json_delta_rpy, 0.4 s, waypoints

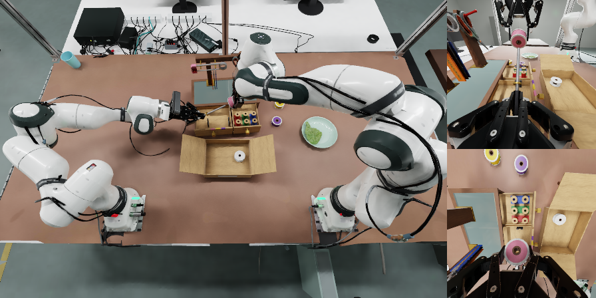R 446 -35 235, 0 19 -98, -100 -8 -1, 58. L 432 134 129, 7 -90 -43, -100 -7 0, 17. Camera -110 8 1027, 37 1 -93, 0 -100 -1

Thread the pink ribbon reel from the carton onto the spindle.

{"right": {"position": {"x": -2.0, "y": 8.3, "z": -2.8}, "rotation": {"roll": 0.5, "pitch": 1.3, "yaw": -0.1}, "grip": 0.20}, "left": {"position": {"x": -0.2, "y": -0.1, "z": -0.1}, "grip": 0.00}}
